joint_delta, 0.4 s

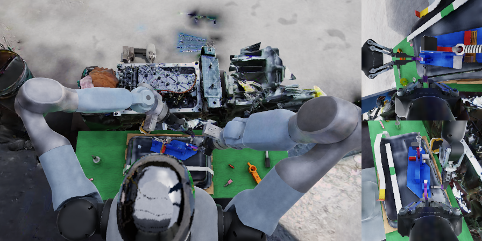R joints -98 -63 40 131 93 -4 -7, 312 -106 617, 9 37 -92, 97 -22 0, 8. L joints 136 60 -79 -100 19 -31 3, 376 -79 606, -16 -69 -71, 16 69 -71, 12. Camera -28 -38 1726, 38 1 -92, 6 -100 1

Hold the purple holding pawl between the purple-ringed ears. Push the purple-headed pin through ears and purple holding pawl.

R500500500500500500500492 L497496501492499503501488
